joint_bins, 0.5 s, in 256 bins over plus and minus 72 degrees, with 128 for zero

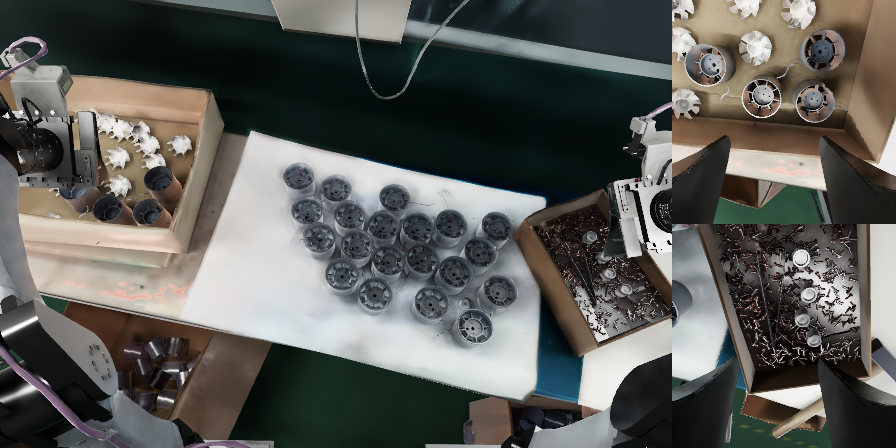R joints -31 101 95 -70 -13 -39, 311 -395 171, 31 7 -95, 18 -98 -2, 60. L joints 28 107 102 -54 16 23, 404 412 193, 57 0 -82, 1 -100 0, 66. Camera 49 25 814, 41 1 -91, 2 -100 0

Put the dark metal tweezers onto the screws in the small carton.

128 127 128 128 128 128 176 128 128 128 128 128 128 194
